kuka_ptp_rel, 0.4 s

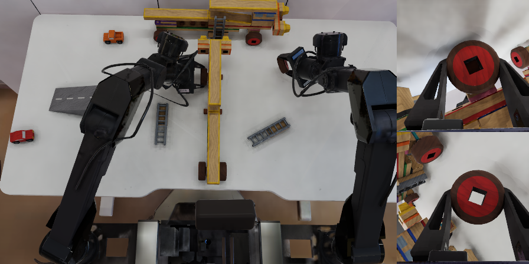R joints 5 136 -77 -9 23 62, 513 -223 59, 55 43 -71, -53 -48 -70, 51. L joints -25 150 -104 7 -25 -116, 485 21 32, 29 -63 -72, 92 -1 38, 51. Camera -1 33 954, 32 0 -95, 0 -100 0

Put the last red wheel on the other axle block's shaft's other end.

R: PTP_REL {A1 3.80, A2 1.86, A3 -3.73, A4 3.75, A5 2.88, A6 16.27}
R: GRIP(9.8)
L: PTP_REL {A1 0.00, A2 0.00, A3 -0.06, A4 0.09, A5 0.00, A6 0.00}
L: GRIP(10.2)
